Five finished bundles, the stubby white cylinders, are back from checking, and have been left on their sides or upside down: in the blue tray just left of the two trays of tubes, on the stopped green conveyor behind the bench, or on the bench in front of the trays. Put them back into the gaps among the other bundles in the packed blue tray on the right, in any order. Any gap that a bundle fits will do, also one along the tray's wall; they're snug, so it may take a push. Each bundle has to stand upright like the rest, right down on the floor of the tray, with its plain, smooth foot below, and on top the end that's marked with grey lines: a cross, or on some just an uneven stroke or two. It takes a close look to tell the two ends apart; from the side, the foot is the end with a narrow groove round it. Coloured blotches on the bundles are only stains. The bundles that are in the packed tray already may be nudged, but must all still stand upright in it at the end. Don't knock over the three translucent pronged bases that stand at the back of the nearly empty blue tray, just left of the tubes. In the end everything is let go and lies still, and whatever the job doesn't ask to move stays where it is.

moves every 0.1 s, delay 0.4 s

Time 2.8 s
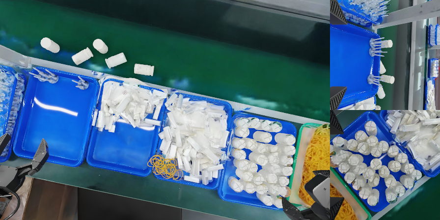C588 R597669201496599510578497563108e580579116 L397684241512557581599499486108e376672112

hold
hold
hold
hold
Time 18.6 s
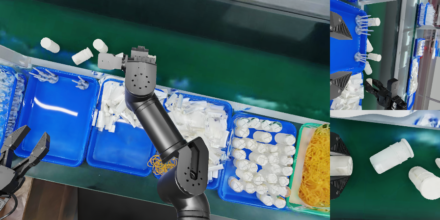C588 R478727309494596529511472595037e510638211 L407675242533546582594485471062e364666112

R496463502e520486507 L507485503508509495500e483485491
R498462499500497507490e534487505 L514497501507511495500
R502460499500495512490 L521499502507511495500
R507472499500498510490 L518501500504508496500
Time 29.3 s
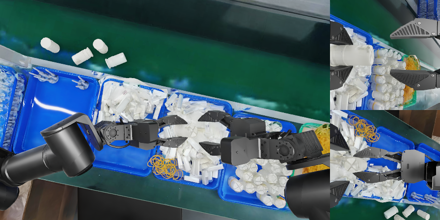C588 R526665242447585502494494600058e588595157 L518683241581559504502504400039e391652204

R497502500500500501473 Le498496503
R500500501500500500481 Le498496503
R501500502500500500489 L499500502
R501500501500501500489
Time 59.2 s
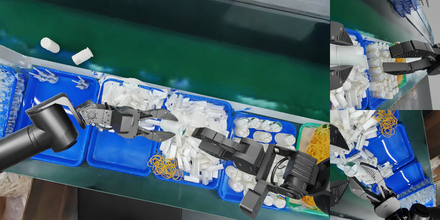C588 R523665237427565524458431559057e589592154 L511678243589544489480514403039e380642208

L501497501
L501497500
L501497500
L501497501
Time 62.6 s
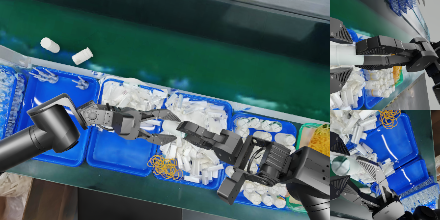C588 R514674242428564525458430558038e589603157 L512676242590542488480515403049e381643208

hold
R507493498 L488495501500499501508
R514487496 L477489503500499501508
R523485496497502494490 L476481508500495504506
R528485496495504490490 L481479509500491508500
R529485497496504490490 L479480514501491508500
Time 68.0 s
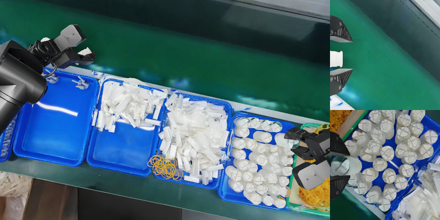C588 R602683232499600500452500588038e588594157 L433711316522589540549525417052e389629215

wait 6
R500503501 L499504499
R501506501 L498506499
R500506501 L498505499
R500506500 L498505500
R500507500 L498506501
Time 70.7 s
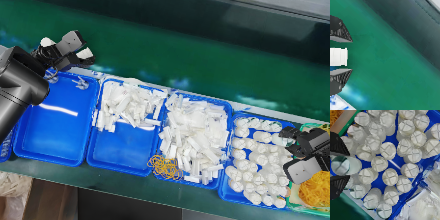C588 R602692233500600500452500588038e589600158 L430720315522589540549525416052e392633214

R500506500 L497505500
R500507500 L497506500
R500507500 L498506499
R500507500 L497505499
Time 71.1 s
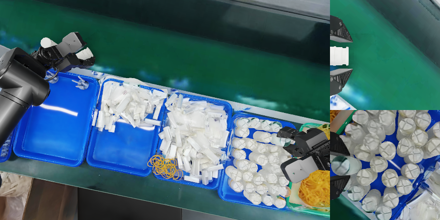C588 R602695232500600500452500588038e589602158 L429722315522589540549525416052e392634214

R500507500 L497505500
R499506500 L498505500e507501500
R499506501 L498505499499501500495
R500507500 L497505500500501500495
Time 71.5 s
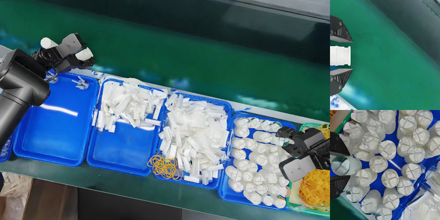C588 R602697232500600500453500588038e589604158 L428724315522589540549525416052e393635214

R499506500 L496504501
R500503500500500500514 L497503501500499501474
R500501500500500500509 L497501501500499501475
R500500501501500500506 L500499500500500500482
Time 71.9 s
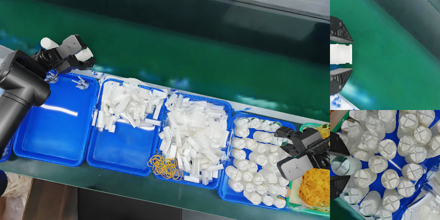C588 R602700232501600500453500588038e589606158 L428726314523589539548524416050e395635213

L499499501500500500485
R500501498 L498499501500500500485
R500502498 L499499501501500500485
R500501499
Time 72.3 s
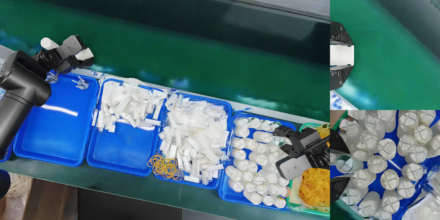C588 R602701233500600500453500588045e589607158 L427727314522590539548525416039e397635213

hold
hold
hold
hold
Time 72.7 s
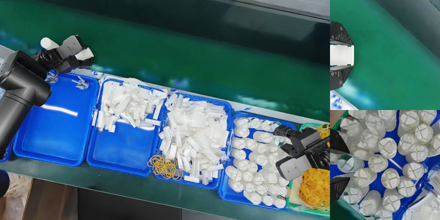C588 R602700233501600501453500588045e589606158 L427727314522589539548525416039e396635213

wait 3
R500489499 L506487502
R500476499 L511474503
R501478500502501502500 L516464506
R499489500504502504500 L516464505
R498496497504502504500 L511463503499498495490
R498496496503502504500 L506461501497496491490
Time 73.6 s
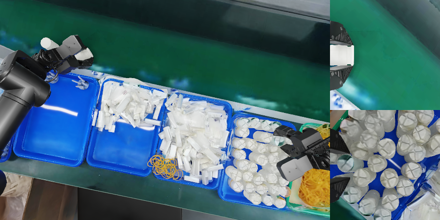C588 R602697233500600501453499588045e589604158 L428725314521590539549525416039e394634214

R497496496503502504500 L501461501497495490490
R498497499502501502500 L502476501499498494490
R495497498503501503512 L505476498499497493490
R490496500505502505512 L508470494496495489490
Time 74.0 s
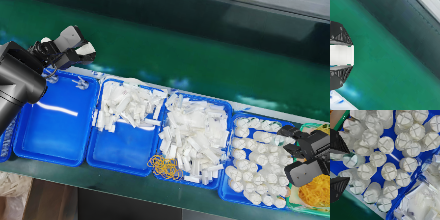C588 R601692234494600507455491589045e588595157 L433711315525589538551521417039e389629215

R494496498504502504509 L507470497497495490490
R488496499505503505500 L510470495497495488490
R481495500507503507500 L514469490496493486490
R488496498504502505500 L508480494498495491490
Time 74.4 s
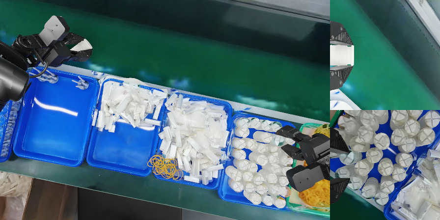C588 R598691234489598513458483589051e588591156 L434700314533587536559510420039e383626215

R485497498505503505500 L513484491498496490490
R475496501508503508500 L517483486495494486490
R468496498508503509500 L519481484495493485490
R466497500509504509500 L520484483495492485490e493526489
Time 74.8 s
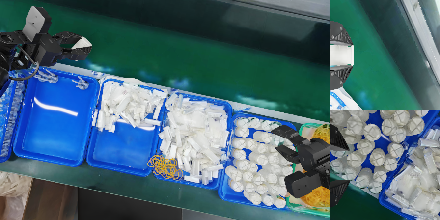C588 R593689234482596522463472589057e587585153 L438688311544583535566496425039e377625214

R478498498505503506500 L513492489497496490490e498520492
R478499498504503506500 L515495489497496490490
R470497502507504507500 L520493485496495488490
R472499499506502506500 L517496486497496490490
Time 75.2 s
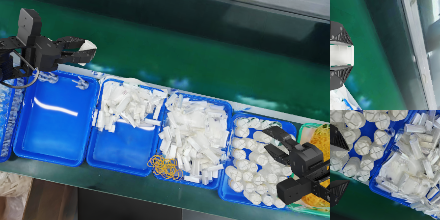C588 R582687236472589535471457586057e586580150 L444681305556575534571478433039e372629211

R472499499506502506500 L516498487497496490490
R469498501507503507500 L520497484496495488490
R468499499506503507500 L518499485496495489490
R469499500506503507500 L518499486497495489490
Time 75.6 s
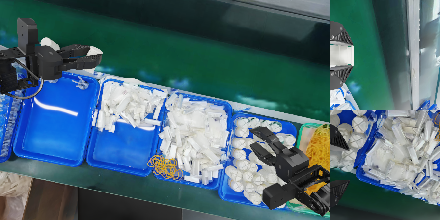C588 R571686237466583544479447582057e586578147 L450678300564568535571464439039e371638207

R466499501507503508500e503507493 L519499485497495489490
R466499500507503508500e503509494 L519502484496495489490
R464499501507503508500 L518501485496495489490
R463499501507503508500 L518501485496495489490
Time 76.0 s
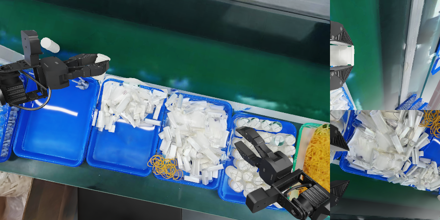C588 R559685238461574554488437577057e585577145 L456677294571560537569451447039e372648201

R465499499507502508500 L517502486497495489490
R466499499507503508500 L518502485497495488490
R464499501507504509500 L519502484496494488490
R467499499506502508500 L517502486496495490490
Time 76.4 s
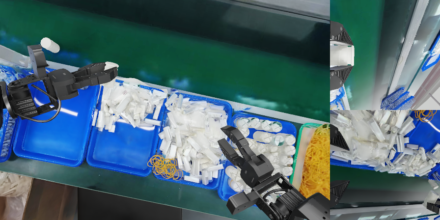C588 R545684240456563564499428570057e586580144 L463677288577551540564438455039e374658193

R468498500507503508500 L517501486496495488490
R466497501509504510500 L517499486495493486490
R472498498506502508500 L514502487496495490490
R475499498506503508500 L513499488496495489490e504510480
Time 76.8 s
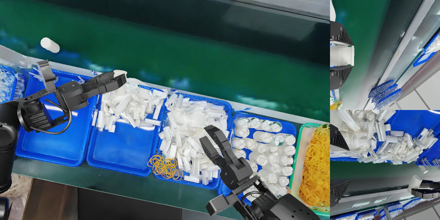C588 R532683241453550573511421561057e588586145 L470678283580540544557426464039e378667184

R472495501510504510500 L515495489496493486490e505511476
R470495498510504512500 L519498484495493485490
R476493498510505512500 L519493484494493484490
R474488498510504511500 L520485484494493483490
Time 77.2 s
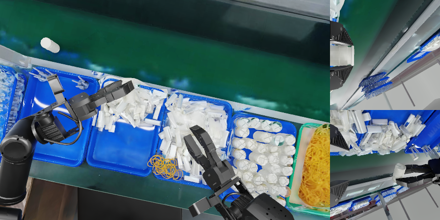C588 R520681242452535580523416550057e589595148 L476677278582529549546415473039e383674174

R472484499510504511500 L521481484494492483490e514508475
R470480500510504512500 L523480482494492483490e512506477
R469480499510504512500 L526482478495494485490
R481489499505503507500 L517488486497497491490
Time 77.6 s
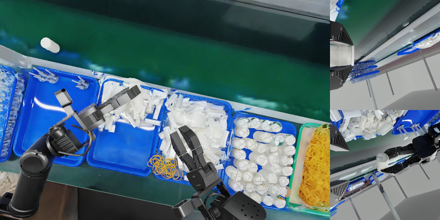C588 R510677243453513588539414533057e589609152 L482675273581516556529406484039e388679163

R493499498 L507495495499499497490
hold
hold
hold
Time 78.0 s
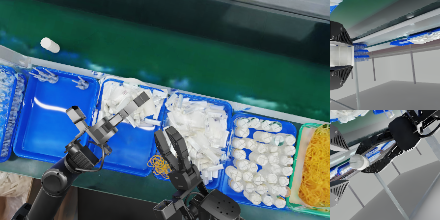C588 R499669244458492591553417517057e587621156 L490667267577503564509401494039e395681153

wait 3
R494498513
R487497527
R488493527 Le485498509
R490494522502499500493 Le480497512
R491496521501499500493
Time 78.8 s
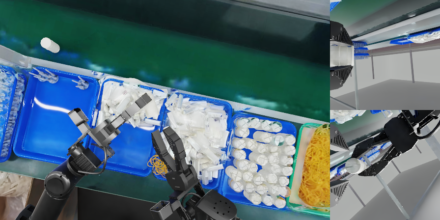C588 R497669244459493591554418518057e586623157 L490666266576502565508400495039e396681152

R495496514501500500470 L501498499
R498496505501500500473 Le495499503
R500499502500500500481
R500499501500500500489
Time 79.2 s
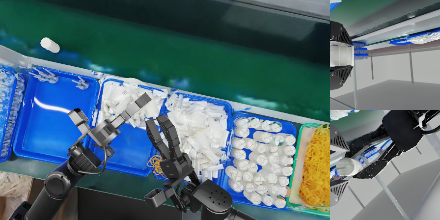C588 R493669253458493591554418518054e584628160 L490667266576503565508400495039e392681154

R500499501500500500489
R500499501500500500489
L500499500501501500515
L500499500501501500515
